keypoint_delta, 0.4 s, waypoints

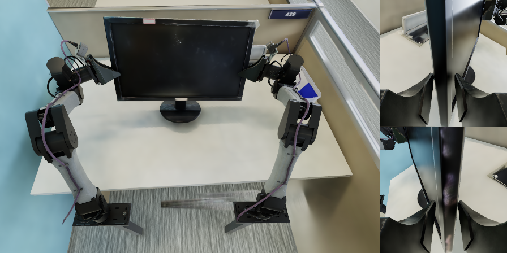R 240 632 672, -93 -3 36, 31 43 85, 36. L -293 610 637, 87 -5 49, 45 -34 -83, 33. Camera 870, 2 85 52, 100 -2 0

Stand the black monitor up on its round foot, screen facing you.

R510509504523509561505476500 L499526501470511555495488497
